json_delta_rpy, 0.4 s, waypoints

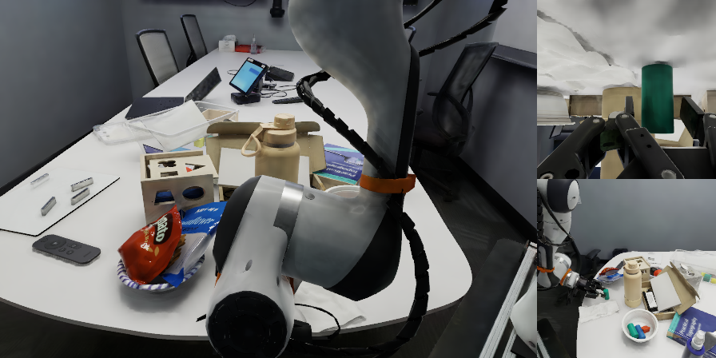R 426 183 41, 57 -66 -49, 76 66 -1, 48. Camera 71 569 457, 60 -67 -44, -73 -68 3

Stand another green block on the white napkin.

{"arm": {"position": {"x": -10.2, "y": 11.0, "z": 25.0}, "rotation": {"roll": 0.2, "pitch": 0.6, "yaw": -0.1}}}
